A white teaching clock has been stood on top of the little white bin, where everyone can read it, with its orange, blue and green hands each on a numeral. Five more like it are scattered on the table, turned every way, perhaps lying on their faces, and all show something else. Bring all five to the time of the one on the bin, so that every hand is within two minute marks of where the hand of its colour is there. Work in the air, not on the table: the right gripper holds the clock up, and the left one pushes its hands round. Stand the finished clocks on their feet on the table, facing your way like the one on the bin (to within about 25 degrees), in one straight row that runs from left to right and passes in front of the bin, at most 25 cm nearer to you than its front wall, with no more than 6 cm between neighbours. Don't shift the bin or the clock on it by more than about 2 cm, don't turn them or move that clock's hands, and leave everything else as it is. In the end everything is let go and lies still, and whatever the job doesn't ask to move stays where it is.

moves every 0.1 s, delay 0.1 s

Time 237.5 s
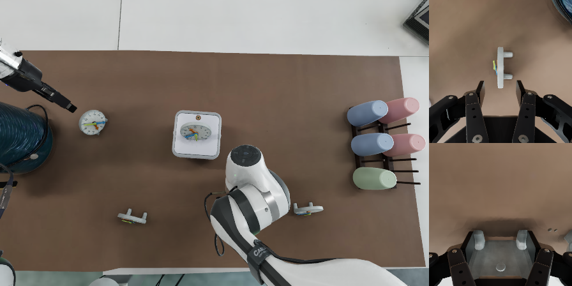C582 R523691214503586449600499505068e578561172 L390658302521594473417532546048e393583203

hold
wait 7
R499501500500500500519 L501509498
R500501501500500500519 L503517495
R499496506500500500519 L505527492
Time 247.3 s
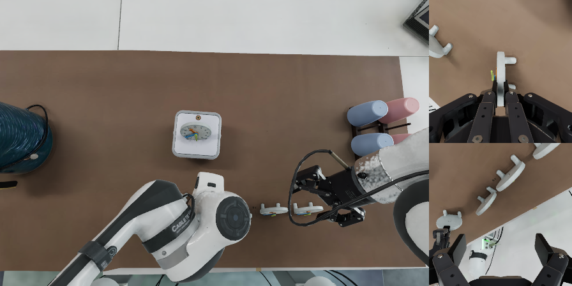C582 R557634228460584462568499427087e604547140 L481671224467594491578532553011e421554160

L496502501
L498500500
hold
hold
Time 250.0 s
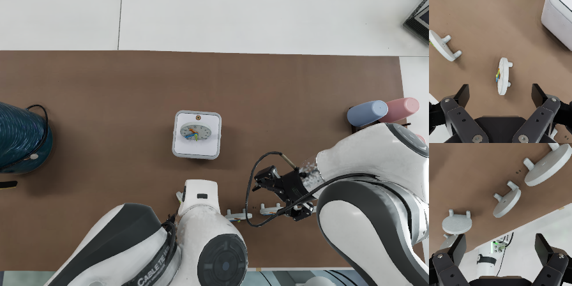C582 R534649229458583463567501426087e598548148 L479649227474596506575516564087e412549145

R441546502499508499500 L467439488517487484500
R441546503499508499500 L467441488517487483500
R440545504500507499500 L468442489517487483500
R439544505500507499500 L470442489518487483500
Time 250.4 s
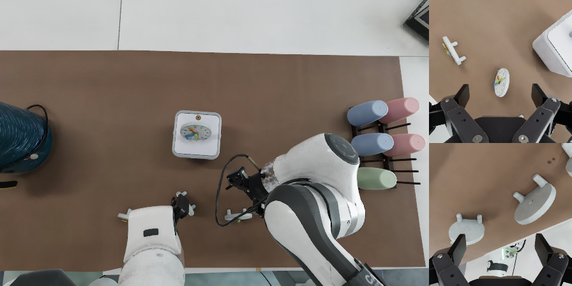C582 R516662229457583465564500423087e592551156 L469629225485596523566493574087e399548123

R437543507499507499500 L471441490518487483500
R440540508499507499500 L471440490518487483500
R444537509499507499500 L471440491518487482500
R453531509499507500500 L471440491518488482500
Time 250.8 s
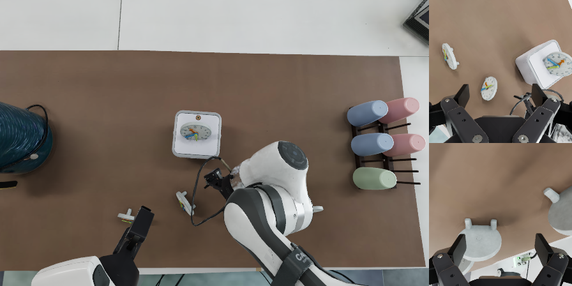C582 R500674229456584466561500421087e584556165 L460611224494591541553468579087e389554103

R461525508499506500500 L471440492518488482500
R474515507500505500500 L472442492517489483500
R483508506500505500500 L474445492516489484500
R489502505500505500500 L479454493513491486500
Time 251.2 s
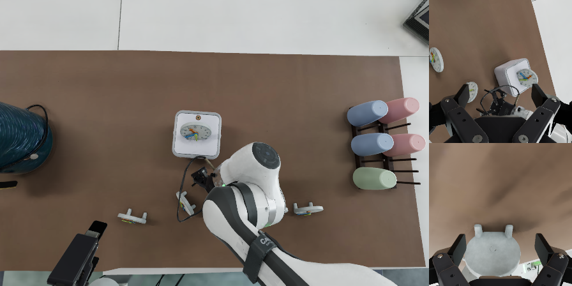C582 R491681230456583467560499420087e578560171 L452595223500583555539449577087e384562090

R492500504500505500500 L483462495511493488500
R493500503500504500500 L491476497506496491500
R494500502500504500500 L496487498503499493500
R495501501500503500500 L501494499500500495500
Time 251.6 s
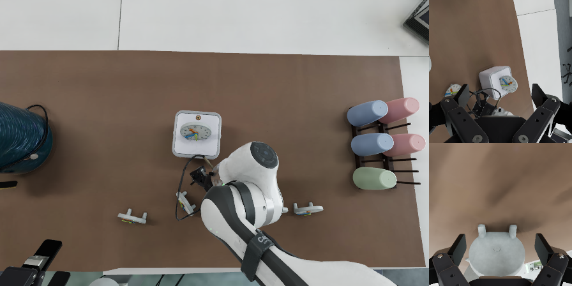C582 R489682231455583468558499419087e578561171 L445582222502575567526435572087e383569081

R496501500 L503497500499501496500
R498502500 L503497500499501496500
L503497500499501496500
L502497500500501496500
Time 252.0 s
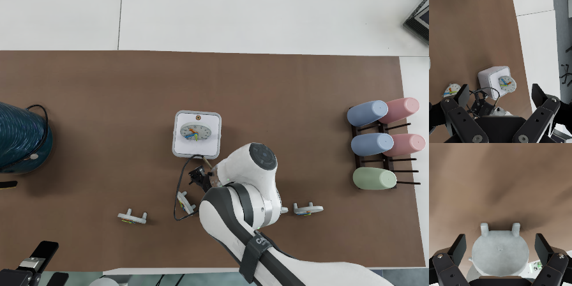C582 R488682231455583469556500417087e577561171 L445582222503574567525435572087e383570080

L502497500
L501498499
hold
hold
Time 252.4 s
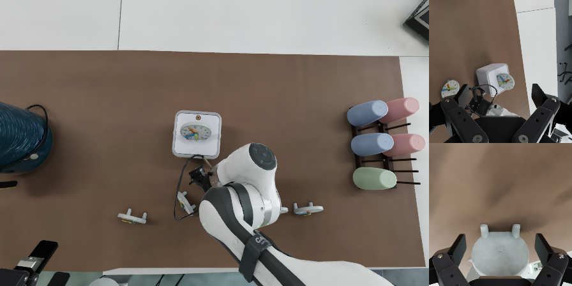C582 R488682231455583469556499417087e577561171 L446581222505574567523434572087e383570080

hold
R496505497
R490511493
R484518488
R480523485
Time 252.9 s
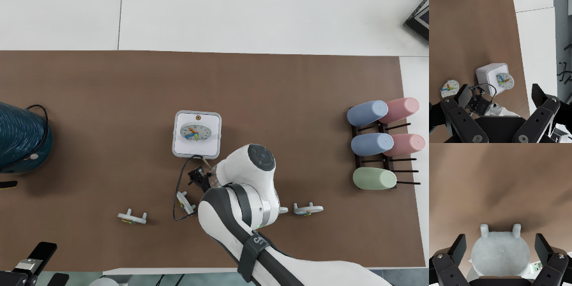C582 R487683230454583469556500417087e577562172 L446581222506574567523434571087e383570080

R481522485
R484520487
R487514491
R490510494
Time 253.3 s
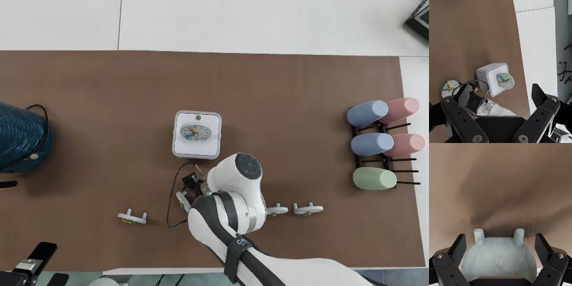C582 R481690226455583469556499417087e573564173 L446581222506574567523434571087e383570080

R493505497
R496502499
R497500501
R498500501
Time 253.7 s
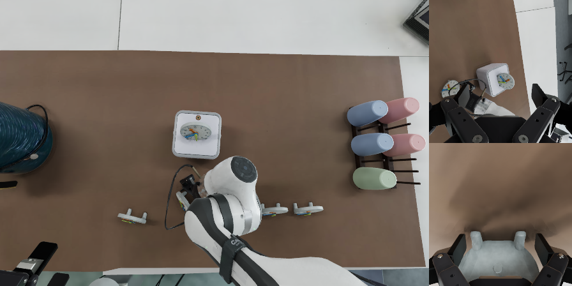C582 R479692224455583469556499417087e572565174 L445581222505574567523434571087e383570080

R498500501
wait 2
R499501500500500500461
R499501500500500500461
R499500500500500500461
R500500500500500500476
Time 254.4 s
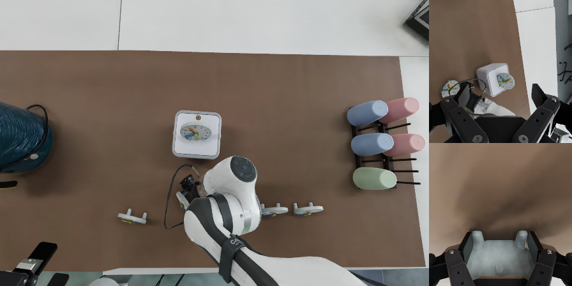C582 R479692225455583469556500417070e572565174 L445581222506574567523434571087e383570080

R500500500500500500479
R500500500500500500479
R500500500500500500479
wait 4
R501492500
R501484500
R503468502500500503490 L512501502
R507453503501499505490 L524502504
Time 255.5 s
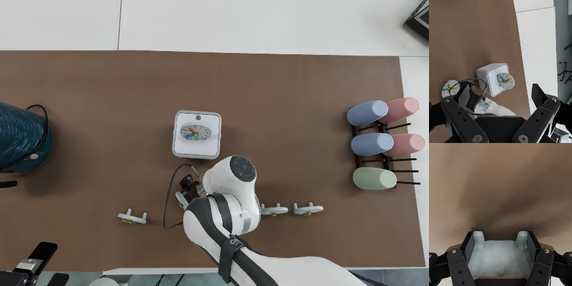C582 R478691225454583469556500417069e572565174 L446581222506574567523434571087e383570080

R516439506501498512490 L545503507
R526429510502497518490 L562504513
R536428513503496523490 L575505520
R543431513504496524490 L582504526
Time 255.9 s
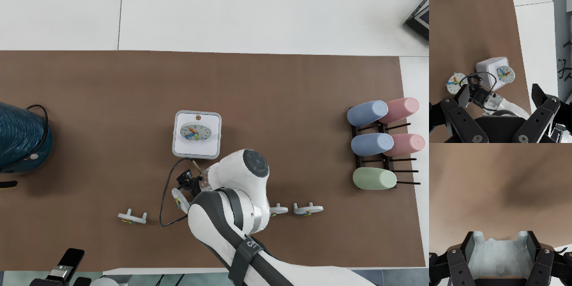C582 R477676230444577471554508417069e577561171 L456583219506573568525433570087e386569081

R545435511504496525490 L585503530497498499500
R543437509505496525490 L587502530497499499500
R541438509505496525490 L588502530497499498500
R540438509505496525490 L588501529497499498500
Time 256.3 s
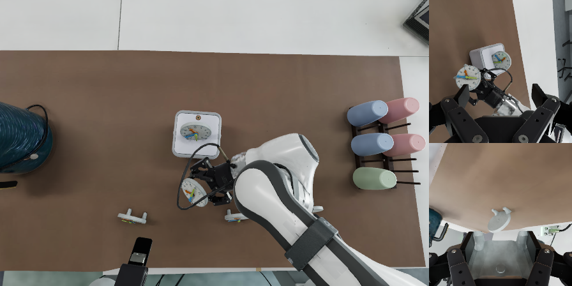C582 R487657238426561472551525418069e586556166 L478586222504573568526433570087e397562089

R539438509505496525490 L588501528497499498500
R538438509506496525490 L587499528
R537438511506497525490 L586499528
R535437512506497526490 L586499528498499498500
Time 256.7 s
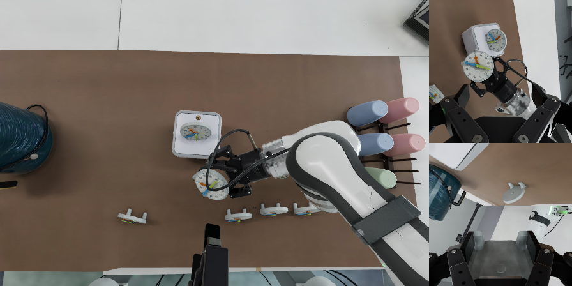C582 R497639245413541473544540420069e592554165 L501588225504574568526434570087e410555101

R534436514506497526490 L581497526498499497500
R534436515506497526490 L576495525497499496500
R532441515506497525490 L564492524497499494500
R529446515505497523490 L554488522497500493500
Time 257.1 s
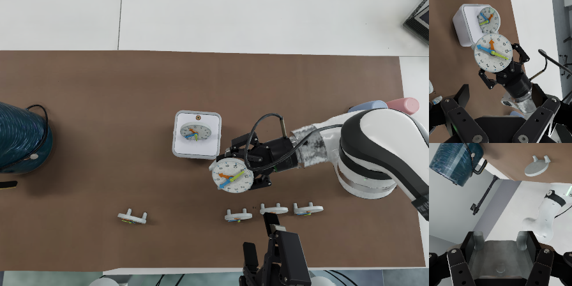C582 R506621251406519473533554422069e596554165 L522592228500573569528434569087e421552118

R524457512505497520490 L536484519496500491500
R519466511504497517490 L521480517496500491500e498497540
R513480506503497511490 L510476514498499491500e496498523
R508490501502498507490 L504476511500499493500
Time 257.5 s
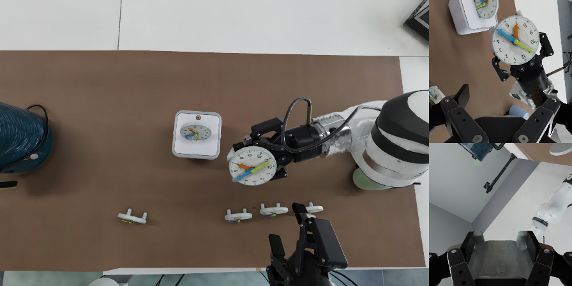C582 R512607255404502473523561424069e598555167 L532594231502575566528436571087e424551133

R505495498502498504490 L505479506500499494500
R505496496502498504490 L505481505500499494500
R505495495502498503490 L504481506500499495500
R505496495502498503490 L503484506500499495500
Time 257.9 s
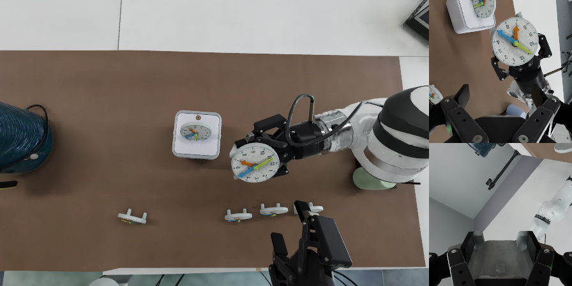C582 R513606256404500472521562425069e599555169 L533592232503574567527435571087e424551134

R505497497501499502490 L501490505499499496500
R504498498 L500496503
R502500499
hold
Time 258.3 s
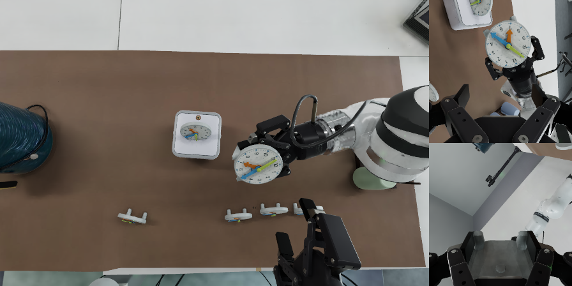C582 R514605256404498471521564426069e599555169 L534588234505574567523434572087e423550135

L501502499
L501501498
hold
hold
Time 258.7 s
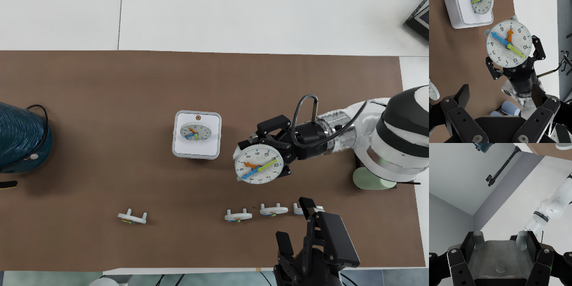C582 R514605256404498471521564426069e599555169 L534589233506575566523435572087e422550137

hold
L498500501
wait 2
L489506514
L479511527
L473518536500501501500
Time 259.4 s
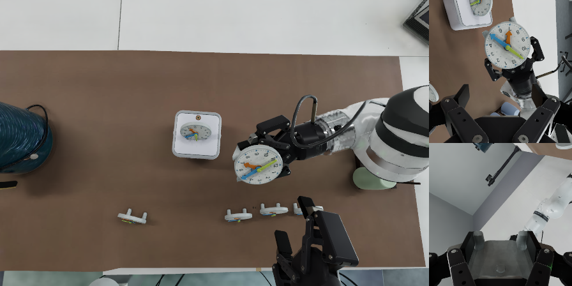C582 R514605255404498471521564426069e599555169 L533588234505575566523434572087e422550137

L473523540
L481525535500503501500
L488524528500503501500
L497521520500503501500
